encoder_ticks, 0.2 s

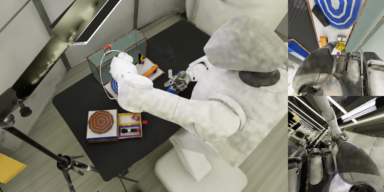R joints 60 -41 -8 97 14 26 0, 311 71 207, -21 72 66, -12 -69 71, 21, tips -38 -83 197, -37 -111 197, -18 -77 99, 1 -78 93, 19 -85 82. L joints 102 -29 -40 65 -100 -5 12, 591 146 107, 16 3 -99, 81 -57 11, 22, tips -45 82 195, -44 113 196, -21 74 101, -1 77 95, 18 83 84. Camera -48 557 1043, 40 -33 -86, -64 -76 0
2731,1578,1956,3154,2202,2343,2052,21,-38,-83,197,-37,-111,197,-18,-77,99,1,-78,93,19,-85,82,3213,1714,1591,2787,911,1996,2181,22,-45,82,195,-44,113,196,-21,74,101,-1,77,95,18,83,84

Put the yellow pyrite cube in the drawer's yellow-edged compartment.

2731,1578,1956,3154,2202,2343,2052,0,-38,-83,197,-37,-111,197,-18,-77,99,1,-78,93,19,-85,82,3291,1623,1574,2888,893,2015,2190,0,-45,82,195,-44,113,196,-21,74,101,-1,77,95,18,83,84
